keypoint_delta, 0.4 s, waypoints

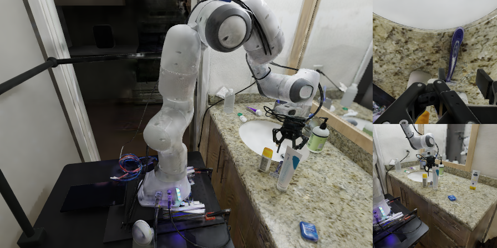R 425 545 667, -14 96 -23, 86 0 -51, 46. Camera 625, 0 52 86, 100 0 0

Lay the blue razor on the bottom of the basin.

R495562488495501511494501494
